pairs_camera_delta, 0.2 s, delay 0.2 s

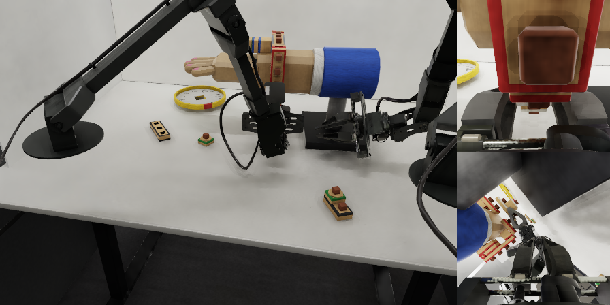R 225 -51 861, -88 12 46, 6 99 -15, 10. L 117 -115 971, 10 -49 86, 99 5 -9, 30. Camera 476, 0 -86 -52

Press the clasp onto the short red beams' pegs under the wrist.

R: position x=+0 y=+0 z=+0 rotation rx=+0.1 ry=+0.0 rz=+0.0 | L: position x=+2 y=+0 z=-4 rotation rx=+1.2 ry=+1.1 rz=+0.2 grip=-30
